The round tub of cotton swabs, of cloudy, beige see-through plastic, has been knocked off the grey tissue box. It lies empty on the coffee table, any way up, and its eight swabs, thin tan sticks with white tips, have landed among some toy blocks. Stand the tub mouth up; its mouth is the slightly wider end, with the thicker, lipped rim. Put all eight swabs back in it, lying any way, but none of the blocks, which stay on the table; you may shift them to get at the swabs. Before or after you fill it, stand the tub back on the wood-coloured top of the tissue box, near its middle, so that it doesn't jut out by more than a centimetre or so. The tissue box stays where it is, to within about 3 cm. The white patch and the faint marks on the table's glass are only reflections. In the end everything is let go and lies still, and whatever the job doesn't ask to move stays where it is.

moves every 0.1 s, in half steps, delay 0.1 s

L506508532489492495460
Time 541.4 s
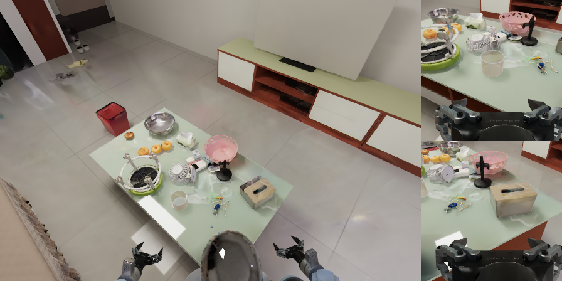C546 R587794358473558577595501533104e587753211 L425793351520558579597500476104e438755207

L511514564478482490460
L527506608472476487460e164374627
L534542613450468484460e155378722
L538566629434458482467e201416817
L533582640422450483479e277468877
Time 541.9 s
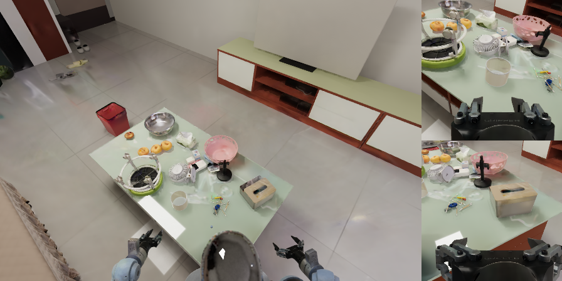C546 R587794358473558577595501533104e587753211 L429791370516562577599486490044e408752223

L517590646412440491492e369516906
L500590648406436497500e454540917
L496578656404434503500e523536916
L504558668408434506500e533460916
L516556669416436508500e551406892
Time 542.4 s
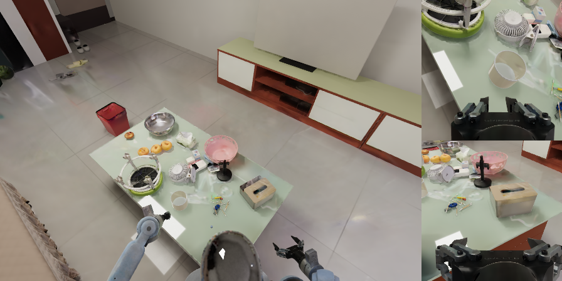C546 R587794358473558577595501533104e587753211 L435805397507583555591472531030e392759276

L510560667422434514500e578374859
L486560631437438520500e586386777
L466556595453446521500e586412692
L463528551480470514500e549454586
L475512510495490505500
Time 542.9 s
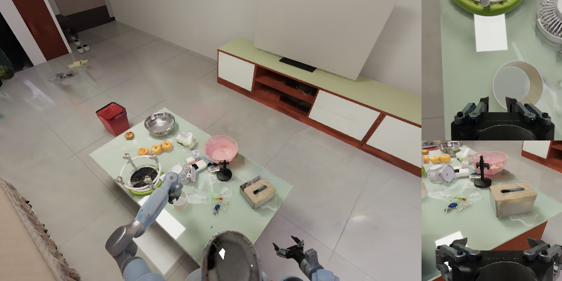C546 R587794358473558577595501533104e587753211 L439820422489599514570498571030e406747331

L492502500
hold
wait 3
L495520503
L493540504
L492550500
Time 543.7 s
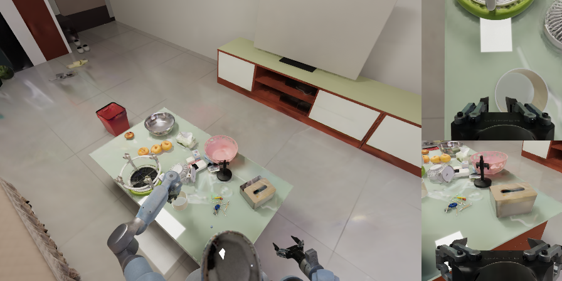C546 R587794358473558577595501533104e587753211 L436822423488598513568499573030e407745333

L496548499e500490508
L496536499e498482510
L487524501
L491512502500500502470
L498506500500500502470
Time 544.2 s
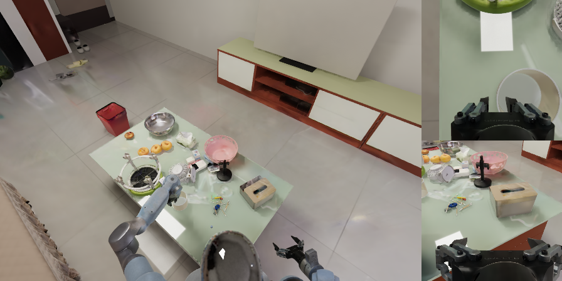C546 R587794358473558577595501533104e587753211 L435831424488599512568499573025e407744334

L504502499500502500481e494480509
L502500499e492474508
L494500499
hold
L502480499
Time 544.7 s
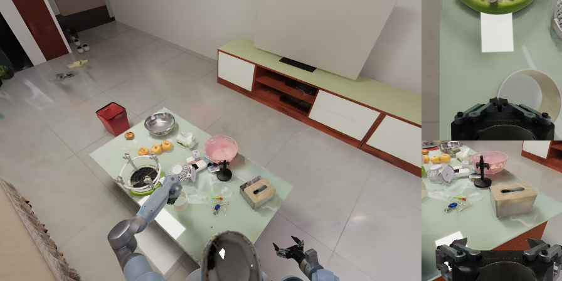C546 R587794358473558577595501533104e587753211 L434832424488598512568500573002e406742335

L502458499
L501446504
L501446506
L501468504e490472506
L501486504e492478506
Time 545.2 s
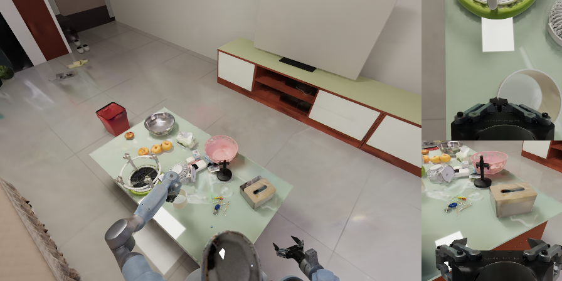C546 R587794358473558577595501533104e587753211 L435823423488599512569500573002e405739335

L496498501
hold
hold
hold
hold
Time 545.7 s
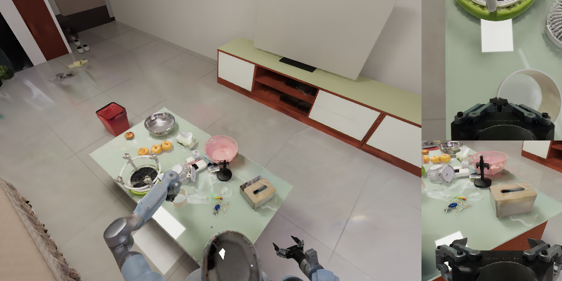C546 R587794358473558577595501533104e587753211 L435822423488599512569500573002e404737335

L531496483500508500498
L562494468500518500498
L597496448500532500498
L612496437500538500498
L622494431498540500498
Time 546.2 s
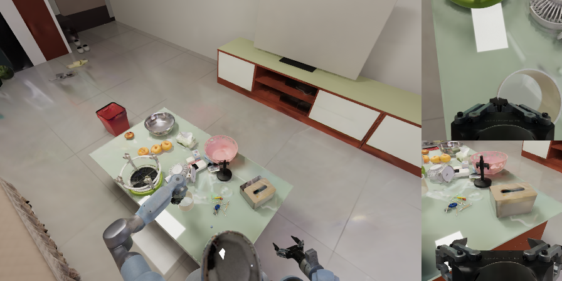C546 R587794358473558577595501533104e587753211 L448821417489598514579500562002e404737335

L624494434498540500498e513492515
L628496439500540500498e522488526
L626494447502540500498
L631498454500540500498
L629502460498540500498
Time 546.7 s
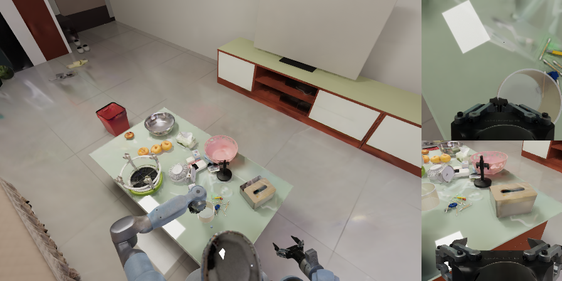C546 R587794358473558577595501533104e587753211 L479819402495598517595500532002e410737340

L633506471500540500498e570490548
L632508481500538500498e580484551
L628510490500538502498
L625514496500536502499
L620516497502534500499
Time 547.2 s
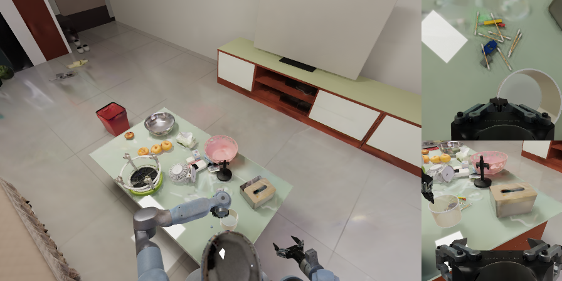C546 R587794358473558577595501533104e587753211 L513821396501599517600500496002e429736351

L614516499502532500498e593476531
L570534499500520502498e567476523
L527548507501508502498
L501550506
L500538498
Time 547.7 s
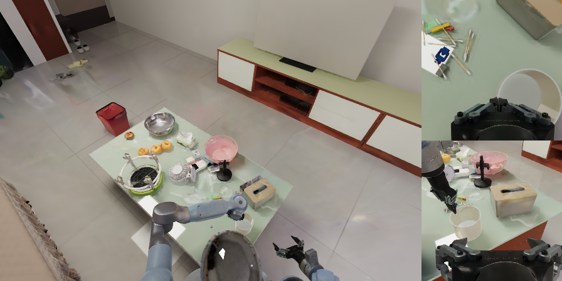C546 R587794358473558577595501533104e587753211 L533828396505598517597499477002e446735356

L500520498498500501521e507494504
L499508498498500501521e505488505
L499500504502500500516
L500500502502500500505
hold
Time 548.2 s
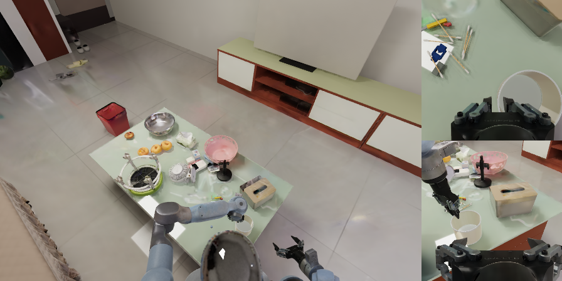C546 R587794358473558577595501533104e587753211 L533832396504598517597500478021e447735356

hold
hold
hold
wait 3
R477510519495498497460 L500472500
R453518540489498493460 L500444500
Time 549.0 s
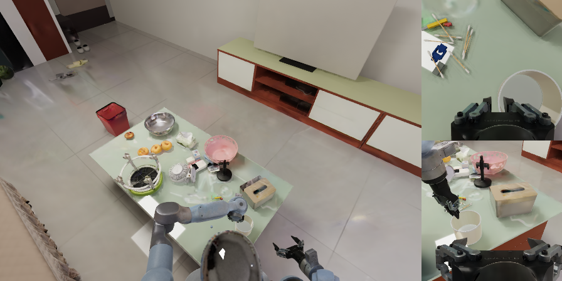C546 R586795358474559576595501532099e591752214 L532831395504599517597500477022e446734356

R422520565485494492460e700460593 L492424500503500497500
R407524578482492489460e801392673 L479420493505500495500
R393550573471488485460e808370772 L442440475517502488500
R385564574464488481464e731410833 L417460461529504482500e353478460
R394574577461490474479e647436864 L399480440529504482500e339488435
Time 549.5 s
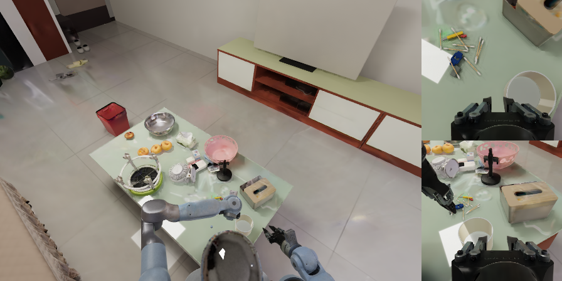C546 R567797375472567569593502536029e626746241 L524816394509596527598497478022e431728354

R416572582463490468491e567448852 L401480432530506481500
R426568593465492467500e511448840 L398484429528506480500
R428568608464492464500e470426845 L398486427528504480500
R425566621463492460500e431410844 L397486431528504480500e365498345
R420562639463490458500e395388841 L396488429527504482500e379488324
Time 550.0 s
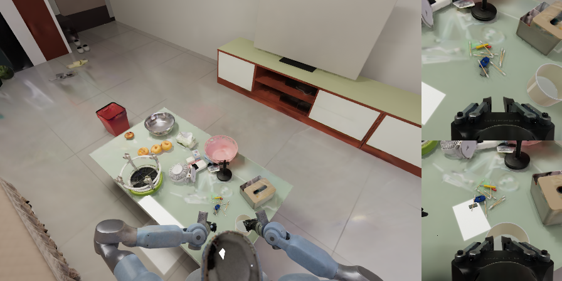C546 R542808387470581551591507542015e637742297 L497809383526580554595488472022e393725328

R420564647465488456500e362366824 L396490431527502482500
R426560657469488457500e332342794 L397492433525502482500
R444570653475490461500e315346739 L413496445518500486500
R463580639481494469500e311370672 L428502457513498491500
R497572596488500481500 L465502477507498496500
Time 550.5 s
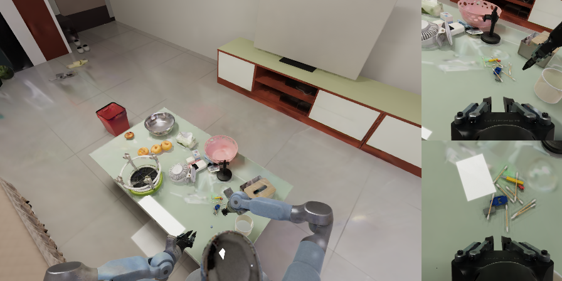C546 R517826409483596523586503551015e609724351 L473805370539559571592481466022e372716289

R507568547489500487500 L482510489
R505540522493500494500e445480523
R507510514
R510498509
hold
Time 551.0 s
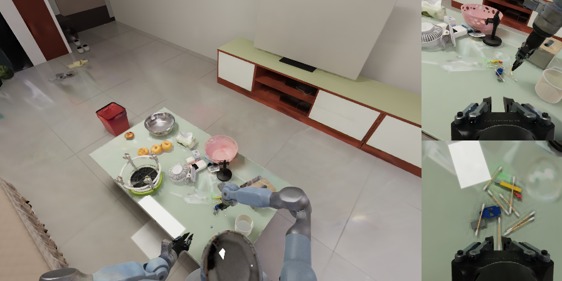C546 R517836418490598517586500552015e589715363 L470805368538558572592481466022e371713284

hold
R501504502
R501508504
R501512504e477480509
R500514502e470474511
R504510507
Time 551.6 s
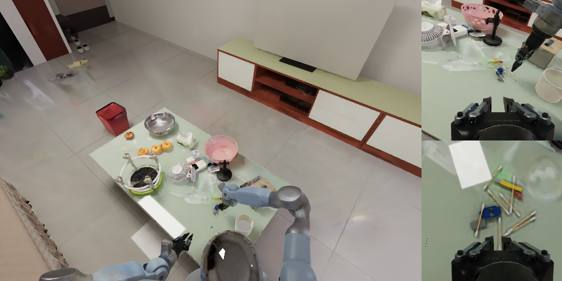C546 R516838418489598516586501551015e587713363 L470805368538558572592481466022e371713284

R504510509
R502512507500502498500e478486507
R501514504e473484508
R502512507
R502508507
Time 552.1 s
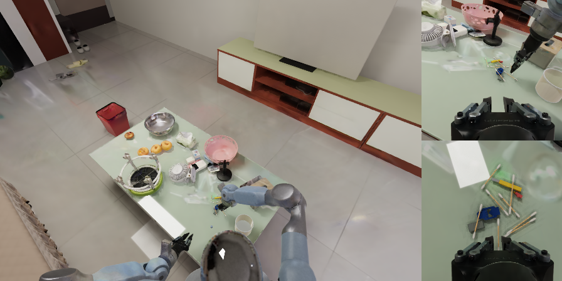C546 R517841419490598517586500551015e582710365 L470805368538558572592481466022e371713284

R501510502
R500512502e480490505
R498514501e476488506
R501508504
R501508504
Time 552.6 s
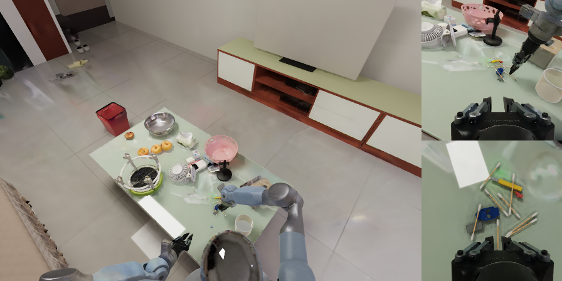C546 R517844420491598517586500551015e578710366 L470805368538558572592481466022e371713284

R499510504
R498512501
R500510502e485496502
R500510502e485494502
R500508502
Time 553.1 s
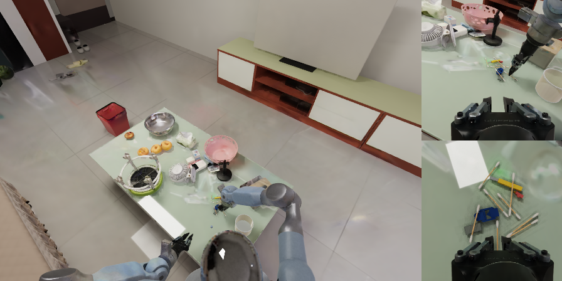C546 R517846420490598516586500551015e577710366 L470805368538558572592481466022e371713284

R500508502
R498510500
R499512498
R500512500
R500500500
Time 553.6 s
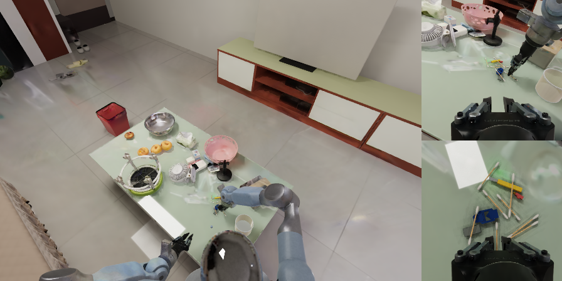C546 R517847421490598517586500551014e575711366 L470805368538558572592481466022e371713284

R500500500
hold
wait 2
R499506498
R499512496502500500500
R499512496501500502486
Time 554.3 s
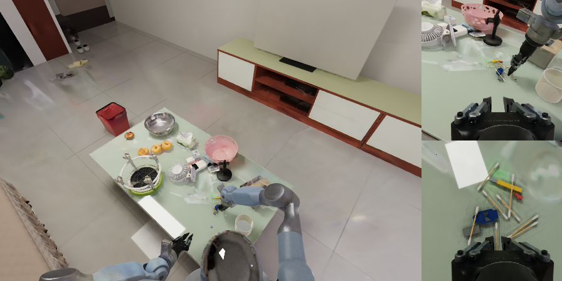C546 R516847422490598517586499551014e575711366 L470805368538558572592481466022e371713284

R502510492500500500486
R504510491498500500493
R502508492
R502478492
R502450490
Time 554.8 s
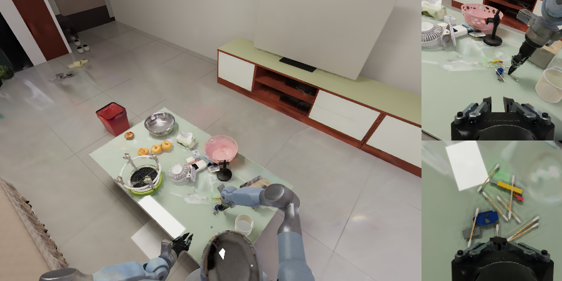C546 R516847421490598518586500551001e576710366 L470805368538558572592481466022e371713284

R500408498498500500500
R499386498
R516396483498500500500
R537418460
R564458433
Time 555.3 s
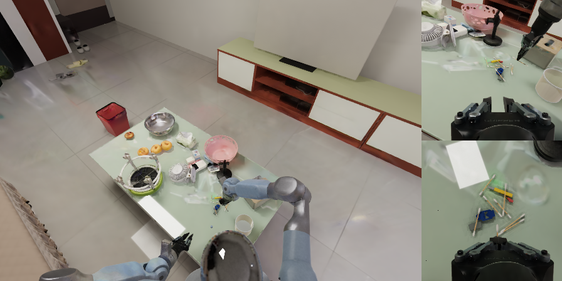C546 R520825419491598516587500550001e584695364 L470805368538558572592481466022e371713284

R578486418496498499500e563446468
R587506406495498497500e558454467
R584502412497498497500
R570502425
R550502440496500499500
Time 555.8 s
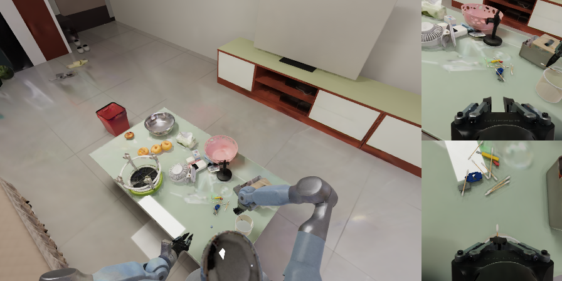C546 R540822401492599514586499550001e600684356 L470805368538558572592481466022e371713284

R522500468e509482490
R506500491e492484500
hold
hold
hold
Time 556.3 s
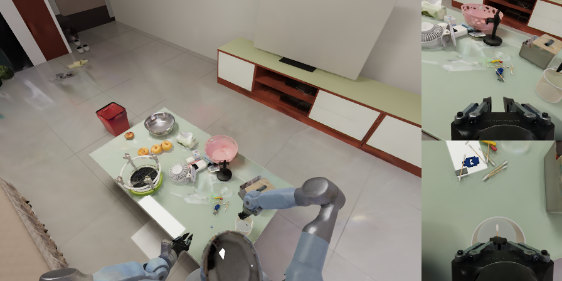C546 R544822395493599513586500550001e603682354 L470805368538558572592481466022e371713284

hold
R505516495
R512534493
R513568491
R507590496e475556527
R503582495e471550524
R504560499
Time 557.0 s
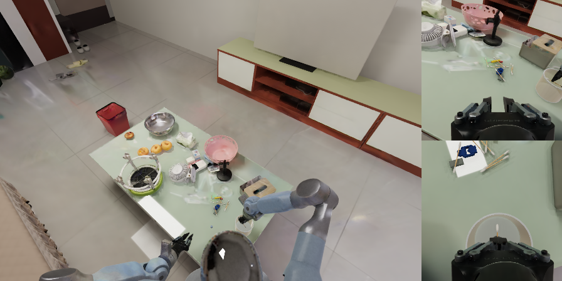C546 R546836394492599513586500550001e601688357 L470805368538558572592481466022e371713284

R503530503500500500514
R502510500500500500509
R501466502500500500506
R501432502
R489406510
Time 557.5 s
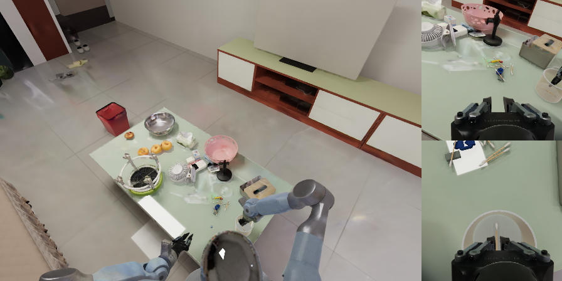C546 R546837394493599512586500550010e599690358 L470805368538558572592481466022e371713284

R477396509
R438430526504506501500
R405468542504514501500
R383502547504514501500
R385518558506516501500
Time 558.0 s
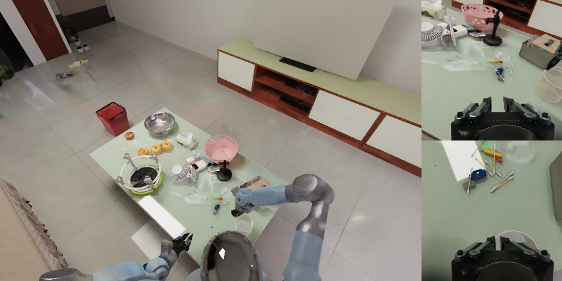C546 R532821400493599514590500544010e593683358 L470805368538558572592481466022e371713284

R394548552504518501500
R405570551506518501500e443616531
R434574535503516503500e475624518
R454570520501514504500
R480538516502508500500
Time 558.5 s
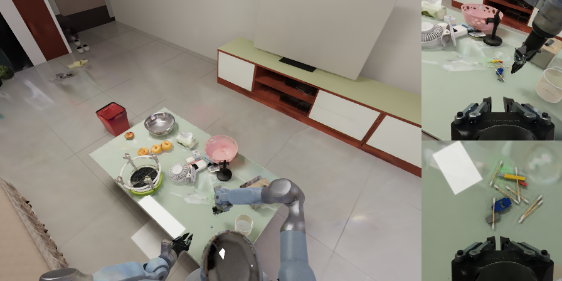C546 R509834410494598519595500531010e577701366 L470805368538558572592481466022e371713284

R494512507e502526499
R501498504e513514497
hold
hold
hold
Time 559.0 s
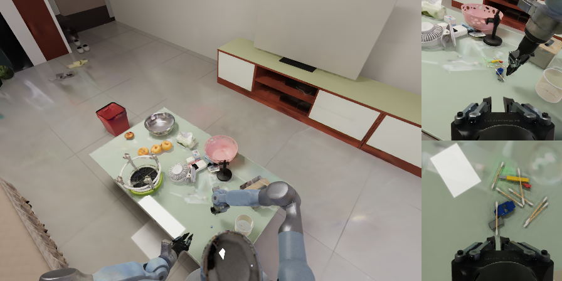C546 R507837412495598519596500529010e576708366 L470805368538558572592481466022e371713284

hold
R500522502
R498542508
R498544508e501554494
R500534508e508552494
R499520506
R499512506
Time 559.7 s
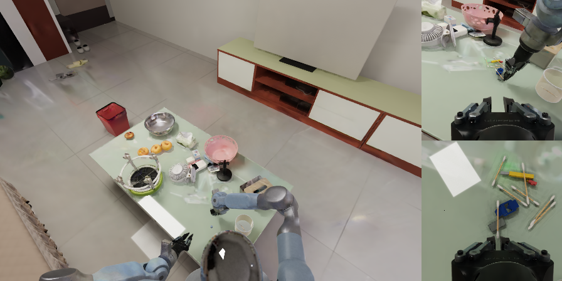C546 R507845413495598519596499529010e576716366 L470805368538558572592481466022e371713284

R497504505
R498502501
R498500501500500500490e509514496
R500502502500500500490e509516496
hold
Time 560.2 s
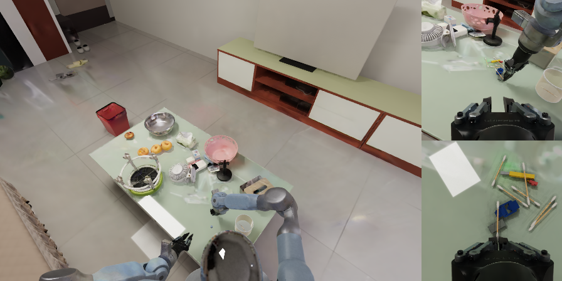C546 R507846413495598519596499529003e576718365 L470805368538558572592481466022e371713284

hold
R507472498498498500500
R512440495
R526406488493492496500
R540394471485486492500e551438494
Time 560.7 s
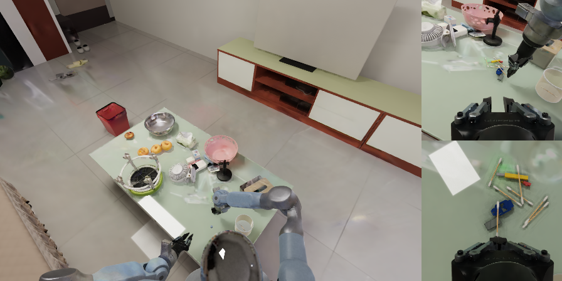C546 R510839412496599517595499530001e580714365 L470805368538558572592481466022e371713284

R562402466485484492499e563438487
R571416456483486494500
R588450444483486492499
R597476440485484492500
R615494434482484489500e450354484
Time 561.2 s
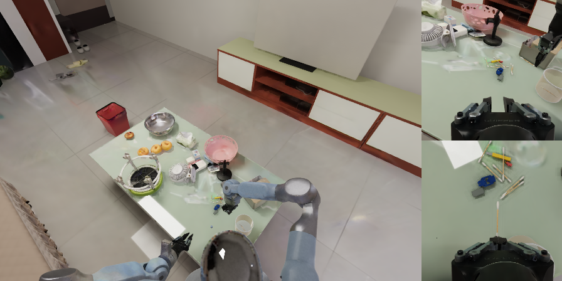C546 R527821400500600501590499543001e590693362 L470805368538558572592481466022e371713284

R618496439482484489500e443382482
R601496457488488491500
R577498463491492494500
R536500478495494497500
R510500492e486488499
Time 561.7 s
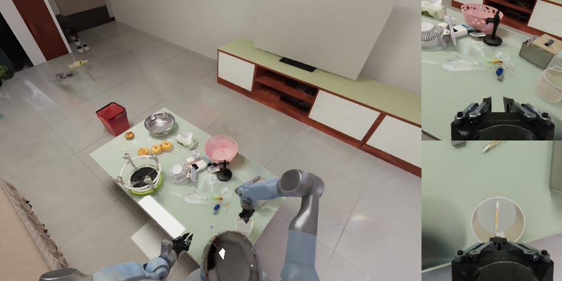C546 R550820388506599489585500552001e583672358 L470805368538558572592481466022e371713284

hold
hold
hold
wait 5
R500522500
R500544500
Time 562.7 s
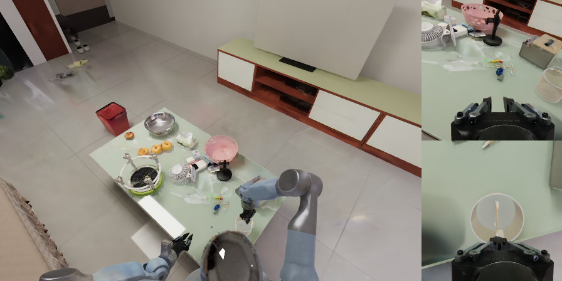C546 R550821387507599489585500553001e581672359 L470805368538558572592481466022e371713284

R503574497
R504592499
R505578497
R502558500
R501528504500500500514
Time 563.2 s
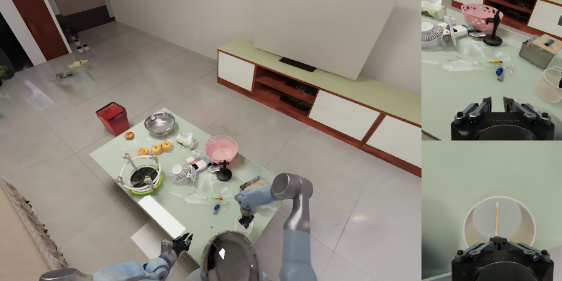C546 R550838387507599489585500553001e578683363 L470805368538558572592481466022e371713284

R500510500500500500510
R501466502500500500506
R502430500e504438483
R492406515e502424476
R485402521502500500500
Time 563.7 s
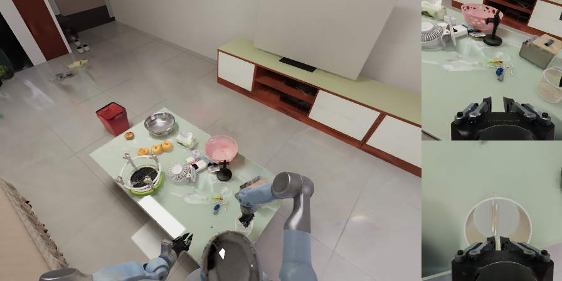C546 R550831388507599489585500553010e578680363 L470805368538558572592481466022e371713284

R454438561511504505500
R432476590517506508500
R422500606517506508500
R423506613518506509500
R423522613518506509500e482570524
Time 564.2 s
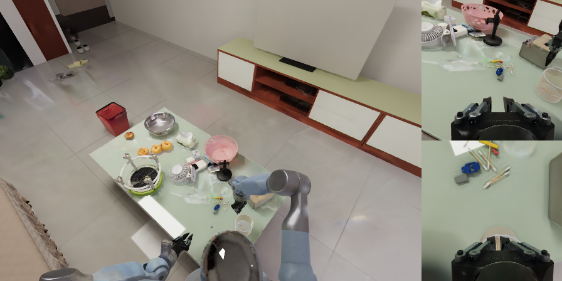C546 R536821406501600499587500549010e572677362 L470805368538558572592481466022e371713284

R426534609518508509500e488588524
R427554602516508510500
R430566598518508511500
R448562578515506508500e475598510
R465552559511506505500e484588504
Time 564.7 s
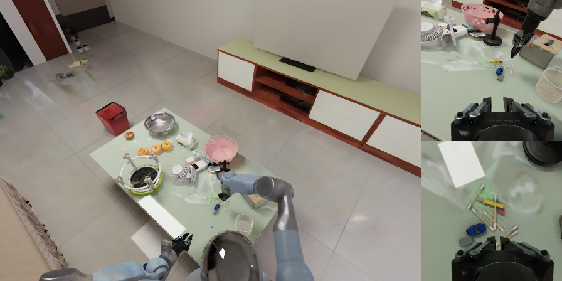C546 R517832432494599514590499544010e565696367 L470805368538558572592481466022e371713284

R481528534505506505500
R495510511
R503498505
R501500502
hold
